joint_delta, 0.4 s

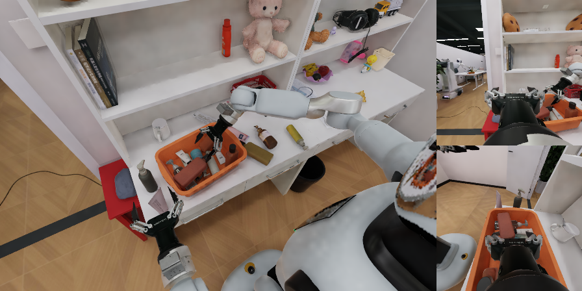R joints 3 62 -51 64 33 -13 -58, 582 18 156, 3 71 -70, 100 4 8, 95. L joints 113 -79 -52 -144 -22 15 7, 408 274 332, 99 -9 -6, -9 -100 -1, 102. Camera 86 246 895, 51 -33 -79, -55 -84 0

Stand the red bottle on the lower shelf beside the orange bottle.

R551615441386439535387501
